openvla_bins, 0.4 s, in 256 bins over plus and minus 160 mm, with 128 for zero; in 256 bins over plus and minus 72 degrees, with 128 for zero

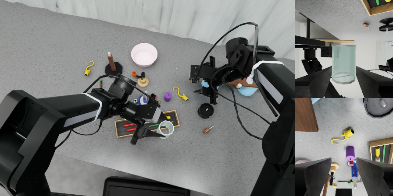R 183 -43 697, -50 24 84, -10 94 -33, 42. L 54 96 595, 88 45 16, 37 -85 37, 47. Camera 743, 2 -36 -93

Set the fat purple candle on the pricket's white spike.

75 134 147 128 131 89 130 98 143 117 128 130 126 83
